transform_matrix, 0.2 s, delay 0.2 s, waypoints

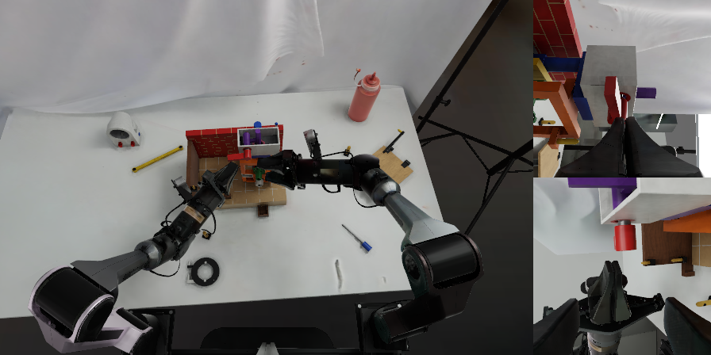R 337 -15 249, 18 95 -27, -3 -26 -96, 61. L 349 71 236, 82 -58 -1, 2 1 100, 0. Camera -7 -10 940, 42 0 -91, -3 -100 -1
right matrix: 0.983 -0.033 0.183 0.337 -0.185 -0.265 0.946 -0.015 0.017 -0.964 -0.266 0.249; gripper: 0.061
left matrix: 0.577 0.016 0.816 0.349 0.816 0.008 -0.577 0.071 -0.016 1.000 -0.008 0.236; gripper: 0.000

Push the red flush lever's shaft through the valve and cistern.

right matrix: 0.983 -0.030 0.182 0.337 -0.183 -0.265 0.947 -0.015 0.020 -0.964 -0.266 0.249; gripper: 0.062
left matrix: 0.504 0.017 0.864 0.353 0.864 0.000 -0.504 0.043 -0.009 1.000 -0.015 0.230
